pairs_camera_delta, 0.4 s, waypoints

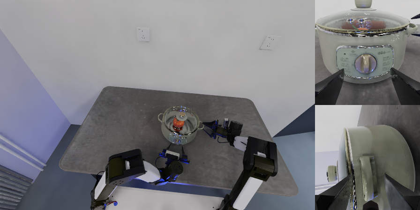R 301 136 894, -79 -26 55, 16 78 60, 42. L 110 246 805, 28 -56 78, 96 21 -19, 63. Camera 855, 3 -68 -73

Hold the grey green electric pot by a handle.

R: position x=+0 y=+0 z=+0 rotation rx=+0.1 ry=+0.0 rz=+0.1 grip=-1 | L: position x=-2 y=+3 z=+2 rotation rx=+0.0 ry=-0.9 rz=+0.5 grip=+1
